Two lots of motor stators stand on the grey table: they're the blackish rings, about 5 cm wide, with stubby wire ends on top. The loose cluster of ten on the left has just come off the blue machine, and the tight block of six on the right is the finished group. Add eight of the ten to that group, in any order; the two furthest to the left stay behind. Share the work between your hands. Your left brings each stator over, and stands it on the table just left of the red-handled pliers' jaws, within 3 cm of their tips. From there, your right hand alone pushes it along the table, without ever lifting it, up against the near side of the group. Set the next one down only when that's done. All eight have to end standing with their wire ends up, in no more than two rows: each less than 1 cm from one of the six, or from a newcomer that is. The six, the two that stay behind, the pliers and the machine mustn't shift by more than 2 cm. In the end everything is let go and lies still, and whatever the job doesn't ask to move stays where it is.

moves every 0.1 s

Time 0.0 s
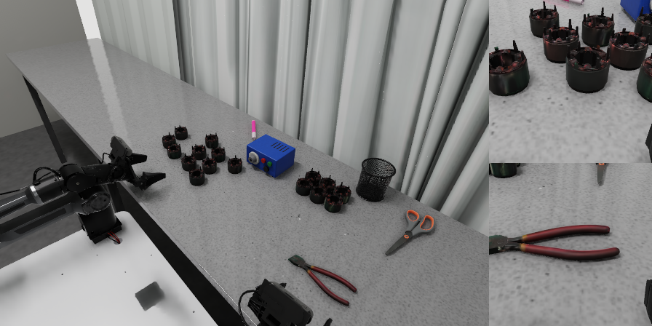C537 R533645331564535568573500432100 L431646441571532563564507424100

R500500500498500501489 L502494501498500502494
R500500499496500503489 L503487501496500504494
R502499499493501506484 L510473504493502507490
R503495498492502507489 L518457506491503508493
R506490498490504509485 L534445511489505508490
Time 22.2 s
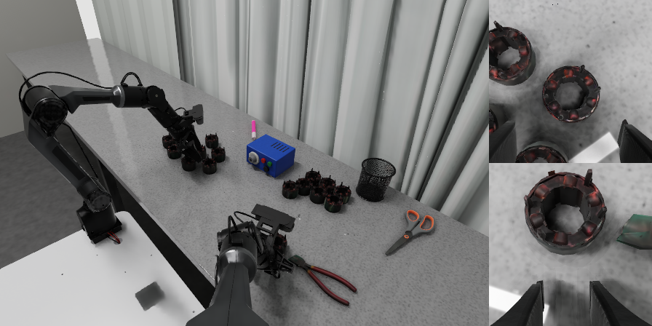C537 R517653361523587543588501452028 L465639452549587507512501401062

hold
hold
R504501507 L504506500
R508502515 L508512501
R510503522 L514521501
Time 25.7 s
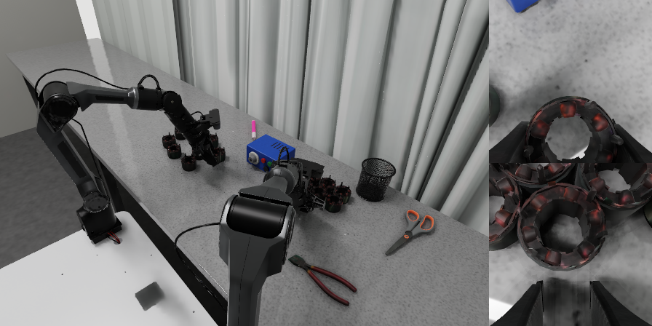C537 R542655405523589539588498453028 L478640446548588506512501401046

R493479500506500500500
R495480502506500500500
R495481503506500500500
R495482503506500500500
R495482503506500500500
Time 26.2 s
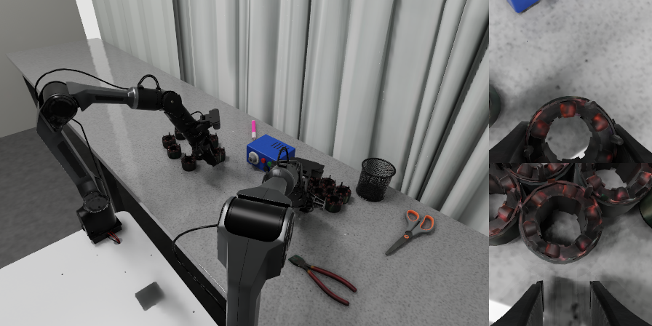C537 R542653404523588541588498453028 L478640446548587506512501401046

R496485503505500500500
R497491502
R497496502
R498499501
hold
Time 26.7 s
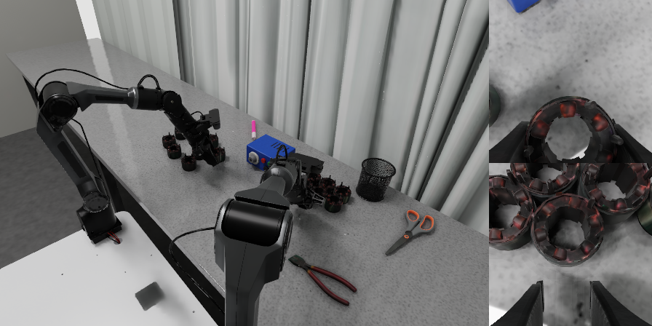C537 R541650405523587543588500453028 L478640446548587506512501401046

hold
hold
R500500491500502500500 L505500492500501500490
R500500482500503500500 L510500483500503500490
R500500466499505500500 L518500470499505500490
R501501455499507499500 L524500461499506500490
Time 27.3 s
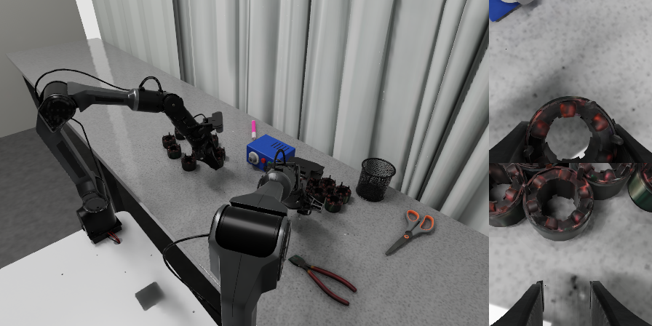C537 R539649398524587543586501449028 L481639439549587504508501400046

R503501441499509499500 L532500450500508500490
R505502431499511499500 L537502443500509500490
R505502426498512499500 L540503439500510500490
R504504424498512499500 L541503438500510500490
R504505423497512499500 L541502438500510500490
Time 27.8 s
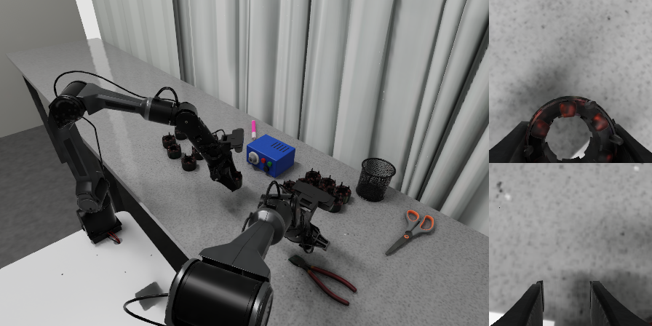C537 R539647369531585542577503437028 L496639414549587496493500400046

R504507421495512500500 L541501437501510500490
R504508422494512500500 L540500437501510499490
R502510422494512501500 L538499437501510500490
R500511431493510502500 L536501439501510500490
R499511440493508503500 L536501441502510500490
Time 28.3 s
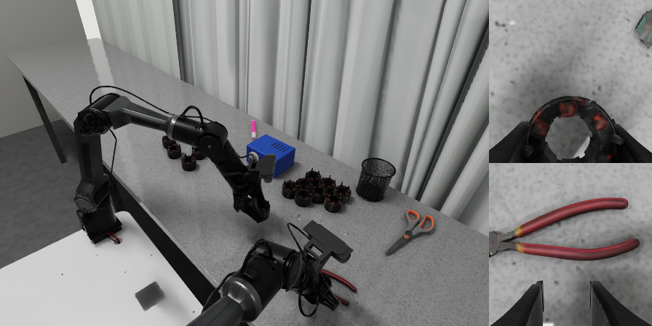C537 R539645339540584536564502423028 L514641386548587489478499402046

R499511456493505503500 L530506451502509499490
R499512467493503504500 L525510459502508499490
R499512482494501504500 L516512475502505499490
R500512492494500505500 L510510486502503498490
R500512497495500505500 L505507496501501498490
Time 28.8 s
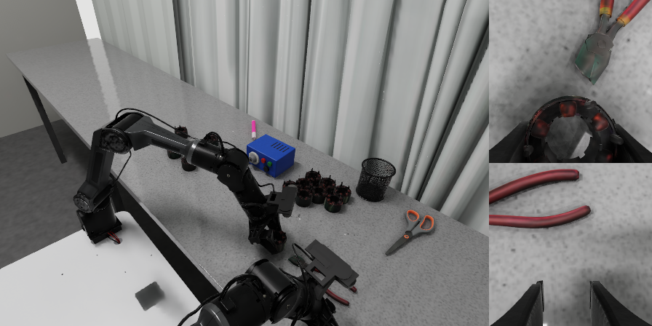C537 R539644328544583534561500421028 L521650372544589485470499405046

R500511499495500505500 L505503500501501496490
R500511499495500506500 L504503502501501496490
R500511499495500506500 L503505502501501496490
R501510499496500505500 L502500502501501497517
R501506500498500503500 L502495502501501497517
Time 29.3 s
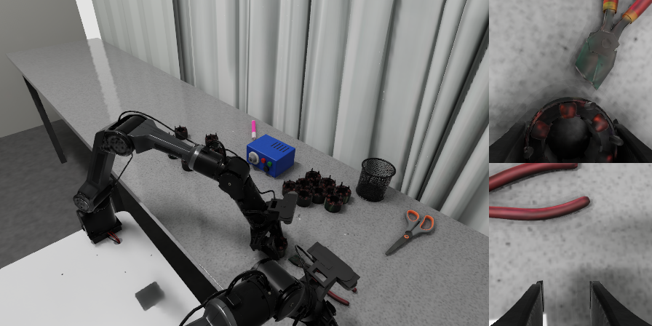C537 R539647328540586531561500421028 L522654371545588485470499405055

R501502500 L501489503501501497512
R500501500 L499485503
L494474503
L488464503
R494500506 L479455508
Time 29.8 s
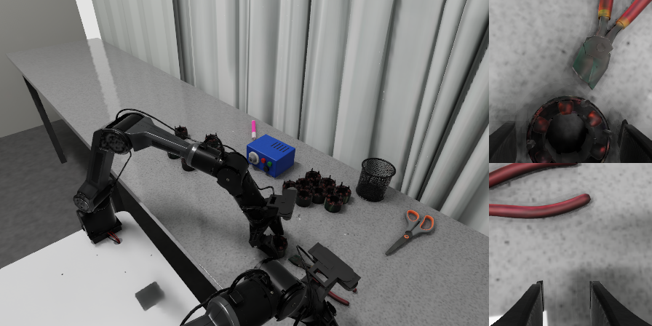C537 R539647328539587531561500421028 L521649371546587485470499405062

R488501512500499500500 L474450513502500499500
R479503521500499500500 L467459533502498499500
R474504525500499500500 L461472550502497500500
R469505529500499500500 L459487567503495501500
R468504531500499499500 L461495575503495501500
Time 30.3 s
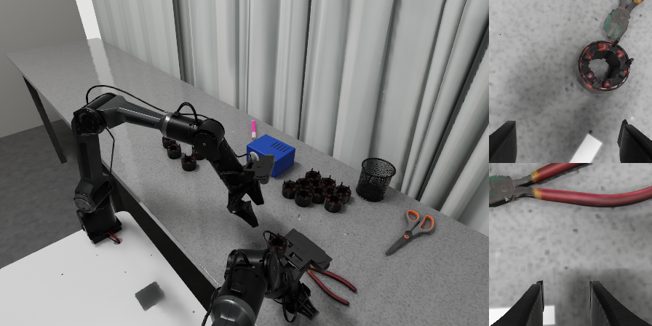C537 R527649339535588534566503425028 L508636386547587487474500403062

R468503532500499498500 L462499576502495500500
R469503533500499497500 L463500575502495500500
R471503533500499496500 L463500574502495500500
R473502533500499496500 L463501574501495500500
R485501531500499495500 L462501573501495501500
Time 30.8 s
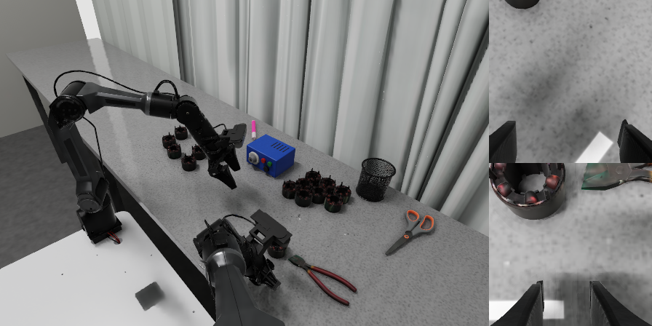C537 R512652355532589534568503427028 L494634419550586493484501401062

R495501530500498495500 L460502571500496502500
R508500523501498495500 L458504569500496503500
R516498517501499495500 L458505568499497503500
R517496507500499495500 L459506566498497503500
R513494502500499494500 L460507564497497503500
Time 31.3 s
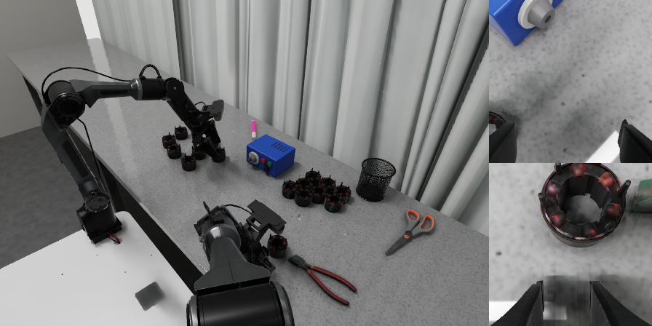C537 R512655363532589534568503427028 L479633451551586501493505400062

R510494498500499494500 L468509555497498503500
R509494497500499495500 L475514548496498503500
R508493497500499495500 L487520530495500502500
R508493497500499495500 L496524515494501502500
R507494496500500496500 L500519502493501501500
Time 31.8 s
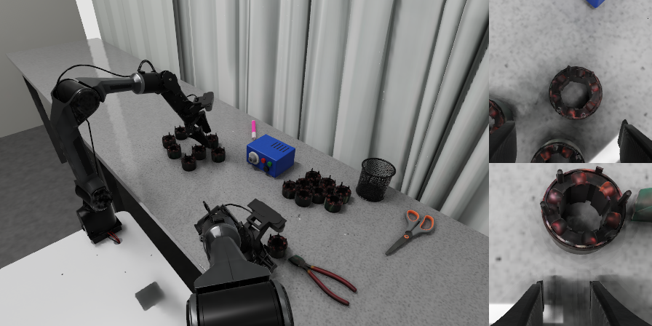C537 R513654364533588534570502428028 L471636469549587504497506400062

R505495496 L501513497494501501500
R503497497 L500508494495501500500
R502499498 L500508494495501500500
L500508494494501501500
L499508493494501501500
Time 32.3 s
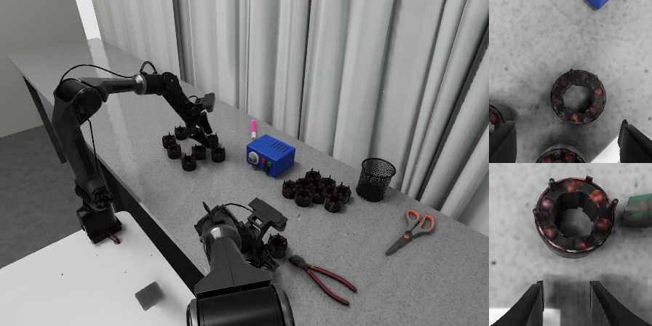C537 R514653363535587535569501428028 L472637470550587503497505400062

L498507494495501501500
L498505494496501501500
L498504495497501501500
L499503497
L499501498
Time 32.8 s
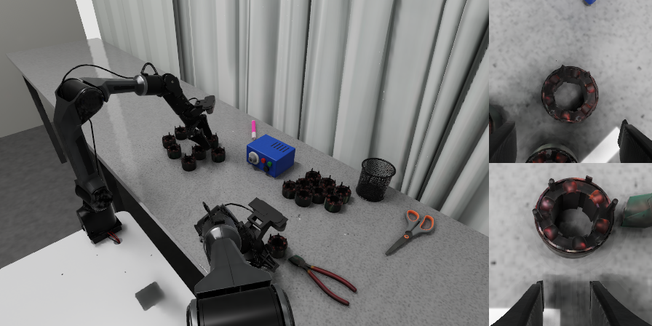C537 R514653363535587535569501428028 L472639468549587499496501400062

hold
hold
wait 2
R507502504 L504506500
R514503509 L508513500
R518504515500501500500 L514521500
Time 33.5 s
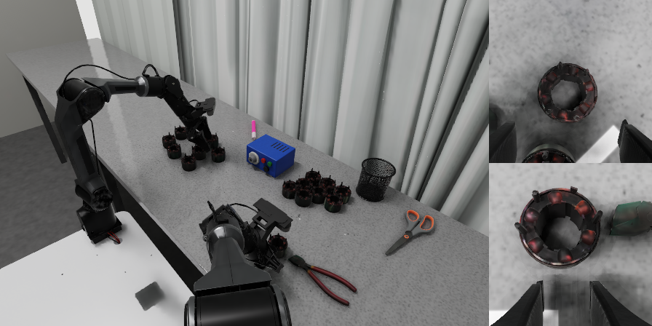C537 R517653364536587533568500427028 L472641468549587498497500400062

R518504521501502500500 L520526501
R517501526501505500500 L522527500
R517499527502507501500 L521525500
R518497527502507500500 L517519500
R519496526502507500500 L514513501
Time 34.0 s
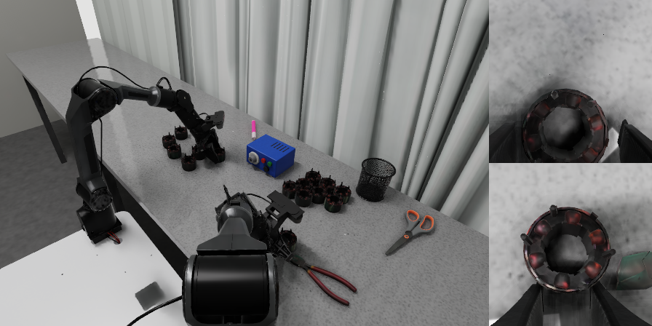C537 R525655371539587529561499421028 L479652467548588497497499400062

R520496524502507500500 L509506501503500498469
R520495523502507500500 L505502501503500499469
R521495521502506500500 L503499501502500499482
R521494519502505500500 L503499500502501499486
R521494518502504501500 L503496500502501499486
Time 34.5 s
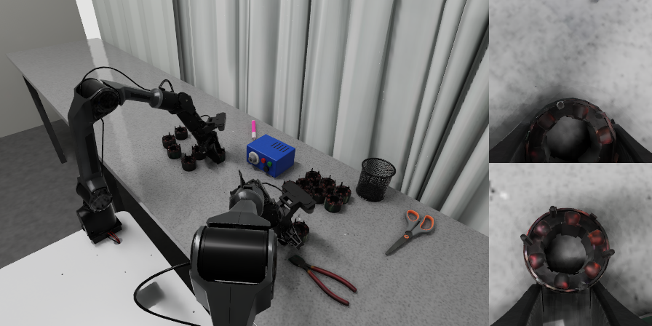C537 R533654379542587525554499416028 L480653467549587498497500400046

R521494518502504501500 L502493501502500499486
R521494518502503501500 L503489499
R522493518502502500500 L504484497
R522493517 L505477494
R522492517 L505471492
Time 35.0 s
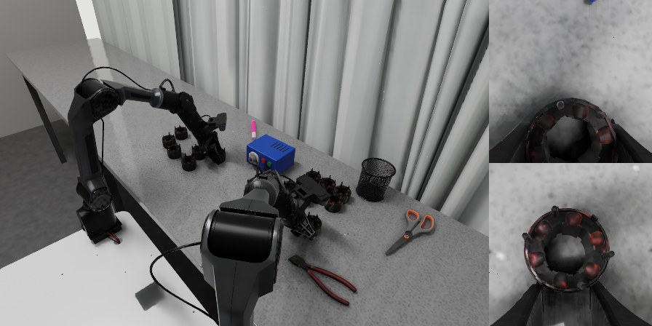C537 R542654384543587523551498414028 L481652466548588497497498400046

R522491517503500501500 L506466492503501498490
R522491518503500501500 L506464492503501498490
R523489519504499500500 L506467493503500498490
R523488519504498500500 L505470493503500498490
R523488519504497500500 L505473495503500498490
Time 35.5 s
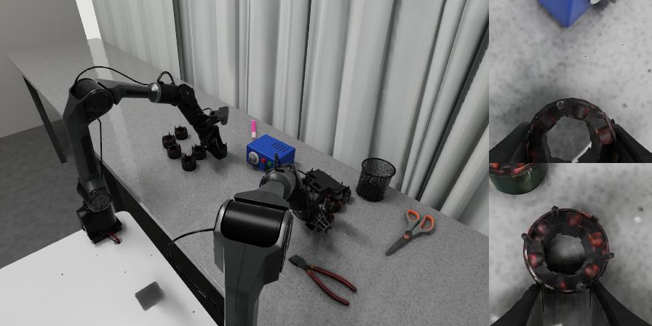C537 R552654389542588522551497414028 L482645462547588496497498400046

R522487519505496500500 L505475496503500498490
R520486518505495500500 L504479499504500497490
R517485517506495499500 L503482500504500497490
R511485515506497499500 L502484502504500497490
R506485513507498499500 L502485502504499497490
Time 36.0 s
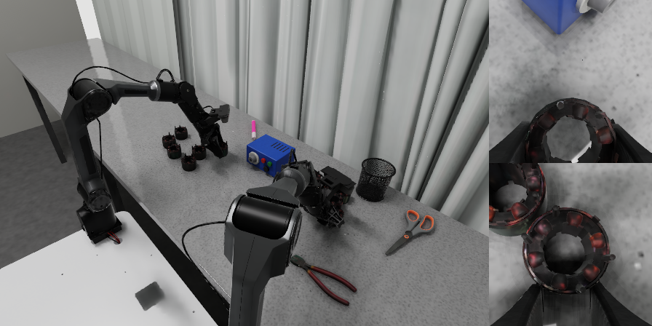C537 R559654393541589522555495416028 L483643461547588496496498400046

R499485509507499500500 L502486502504499497490
R493486505507499500500 L502486503503499497490
R489486502507499500500 L502488503503500498490
R485485500507499500500 L502492503
R488483504508499499500 L501496502
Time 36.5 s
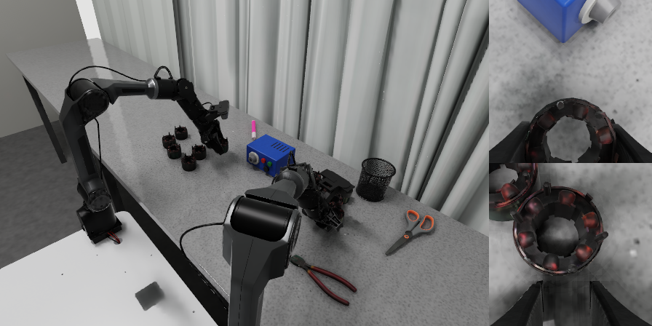C537 R557655390540589520555495416028 L483639461549587499497501400046

R492482508509499499500
R496483509508499499500
R497483509508499499500
R497483509508499499500
R497483509508499499500
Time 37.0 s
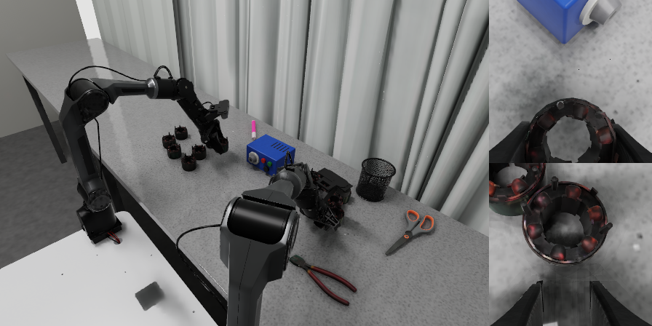C537 R556654391541588523555497417028 L483639462549587499497501400046

R497486508506499499500
R498492505504500500500
R499496503
R499498502
R499499502
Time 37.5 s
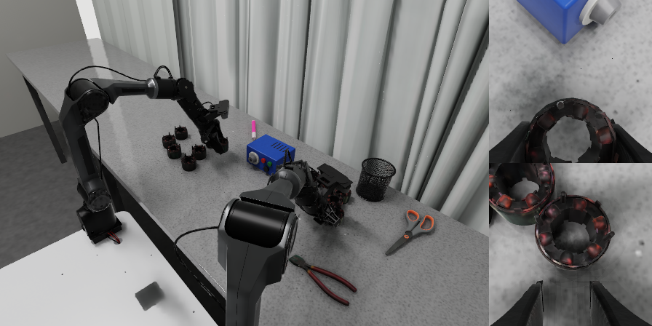C537 R555651392541587527555500417028 L483639462549587499497501400046

hold
hold
R493494496 L504500490
R486489491 L509501481500502500490
R479487474 L516501464500503499490
R475490457498499500500 L521502453500503499490
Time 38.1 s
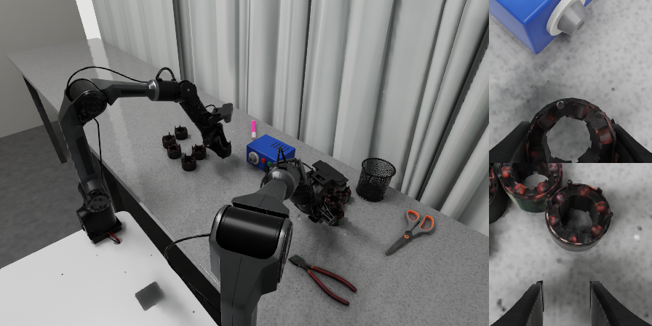C537 R550646389541586530556503417028 L487639453548587497493500400046

R478497438497499500500 L527502441500504499490
R483502426496499500500 L531502434500504499490
R487508420496498500500 L533501430500504499490
R491511419496497500500 L533501429500504498490
R492513420496496500500 L535501431501504498490
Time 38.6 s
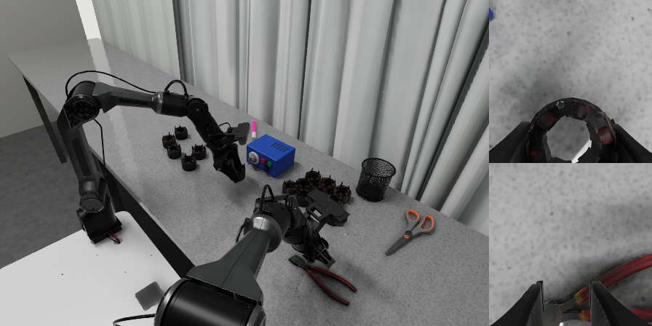C537 R543644357541586531557503418028 L498639423547588491483499401046

R492514422496496500500 L538502432501504498490
R492514431495496501500 L539502432501504497490
R492515439494497501500 L539501431501505497490
R493515454494497502500 L540500431502505496490
R495515467494497503500 L539499431502505496490
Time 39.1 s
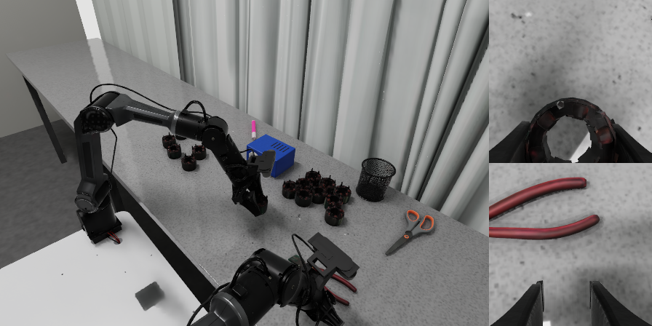C537 R540644331543584532559500419028 L513641391546588487475499403046

R497513483495497504500 L534504439502505497490
R498512495496498505500 L530509447502504497490
R499511500497499505500 L523513465502503496490
R500511502498500505500 L517515479502502496490
R500511502498500505500 L513512492502501495490
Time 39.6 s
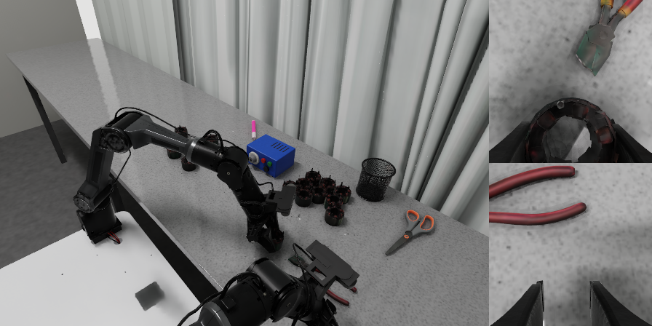C537 R539644327543584532561499421028 L520650372541590485470498405046

R500511502498500505500 L512507499501500493490
R500510502498500505500 L511504502501500492490
R501507502499500503500 L509505503501500493490
R501503501 L508501503501500494518
L508499503502500494518
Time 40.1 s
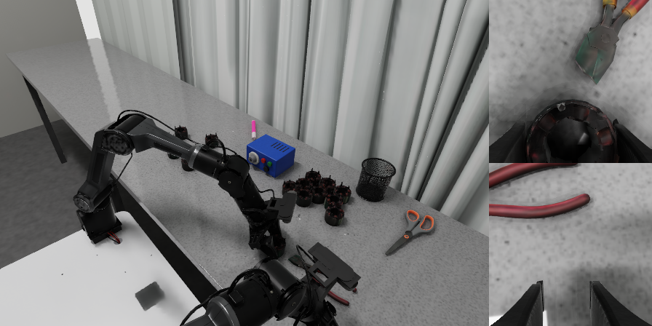C537 R539647328540587530561500421028 L522654371544588484470498405056

L506494504502500495512
L505489504502501496500
L497480503502501497500
L491470503502501497500
R494501506 L483460507502500497500
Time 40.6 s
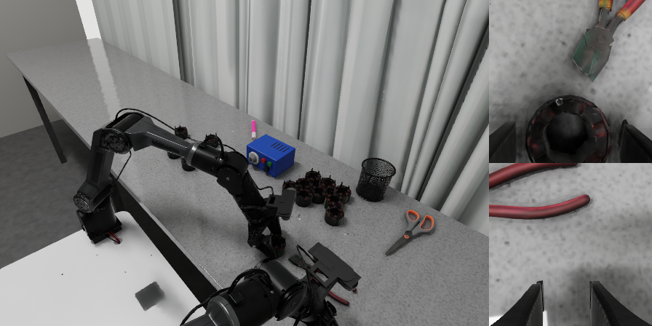C537 R539647328539587531561500421028 L520650371544589484470498405062

R488502512500498500500 L478453512502499496500
R480503520500498501500 L468461527502494496500
R475504524500497500500 L459473541503490497500
R470505528500497500500 L453487555503484498500
R468505529499498499500 L453495563503481498500
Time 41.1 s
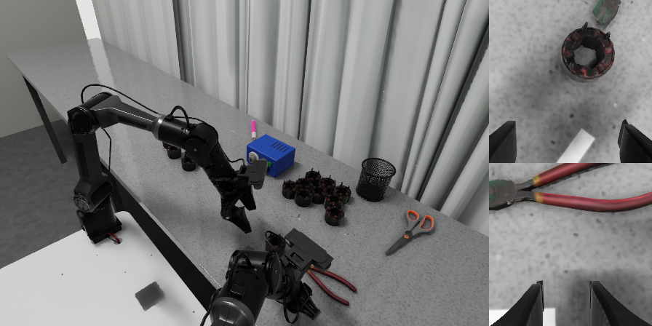C537 R528649339535587535567503426028 L503637382545589489482497402062

R468505530498498499500 L455499566503479497500
R469502531499498498500 L455501566503479497500
R472500532499497496500 L455503566503479497500
R474500533500496496500 L454504566504479497500
R485500532500497495500 L454504566504479498500
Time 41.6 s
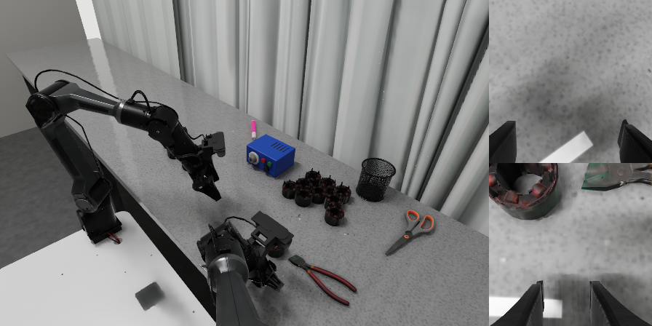C537 R513652354530588536572504430028 L481635407548588504514497401062

R495499531501498495500 L454503566504480499500
R507498524501499495500 L453503567504480501500
R515496518501499495500 L450506566505480503500
R516494509500500495500 L449509565504481504500
R513493502500499494500 L449511564504482504500
